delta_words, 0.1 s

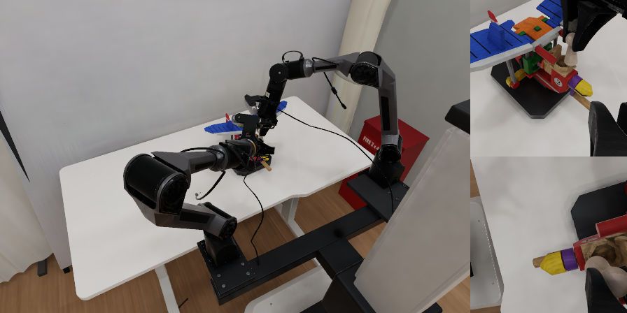R 96 642 828, -23 95 -19, -24 14 96, 19. L 57 576 678, 22 54 81, 97 -1 -26, 15. Camera 840, 0 68 73, 100 0 0

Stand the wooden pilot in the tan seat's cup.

R left 7 up 11 away 5 tipaway 2 cw 1 tipleft 2 close 13 L right 0 open 1
